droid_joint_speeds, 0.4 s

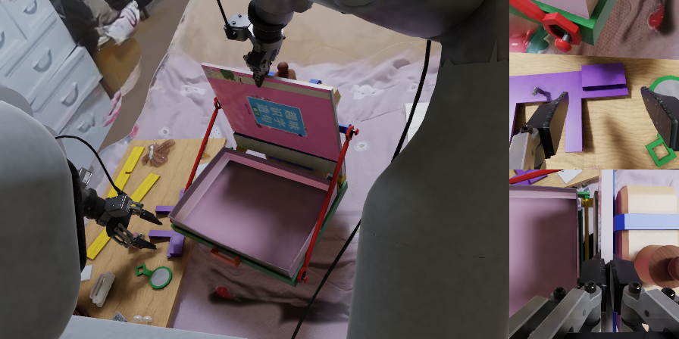R joints -107 -83 63 67 103 -33 -46, 624 23 387, 23 32 -92, 93 -36 11, 7. L joints 121 25 -51 -89 -55 -11 48, 418 308 108, 8 -55 -83, -99 -13 0, 61. Camera 1 -193 860, 61 29 -74, 19 -96 -22

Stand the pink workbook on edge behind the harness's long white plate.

[-0.17, -0.02, -0.03, -0.17, -0.03, 0.05, -0.13, 1.00, 0.00, 0.00, 0.00, 0.00, 0.00, 0.00, 0.00, 0.39]
